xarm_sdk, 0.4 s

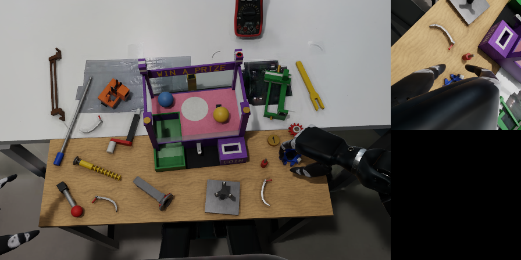R 409 -204 65, -10 50 -86, 74 62 27, 32, tips -5 85 169, -6 140 177, -16 97 119, -34 98 119, -51 98 109. L 299 323 214, 49 -65 -57, 86 28 43, 95, tips -16 65 170, -18 177 172, 1 103 121, 22 107 121, 38 110 118. Camera 149 -7 872, 40 1 -92, -3 -100 -3
right.set_servo_cartesian([409.2, -204.2, 65.1, 162.4, -25.5, 137.6])
right.set_gripper_position(283)
right.move_thumb(-5.5, 85.0, 169.1)
right.move_index(-5.8, 139.9, 177.2)
right.move_middle(-16.3, 96.6, 119.3)
right.move_ring(-33.9, 97.6, 119.0)
right.move_little(-50.8, 97.8, 108.7)
left.set_servo_cartesian([298.5, 323.0, 213.5, 143.4, 44.5, 80.4])
left.set_gripper_position(850)
left.move_thumb(-15.8, 65.5, 170.1)
left.move_index(-18.0, 176.6, 172.2)
left.move_middle(1.1, 103.1, 121.5)
left.move_ring(21.8, 106.8, 120.8)
left.move_little(37.6, 109.9, 117.7)

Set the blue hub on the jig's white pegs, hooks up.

right.set_servo_cartesian([435.3, -245.4, 37.1, 179.7, -10.6, 134.7])
right.set_gripper_position(258)
right.move_index(-5.8, 140.0, 177.2)
left.set_servo_cartesian([298.3, 323.4, 213.0, 143.4, 44.6, 80.4])
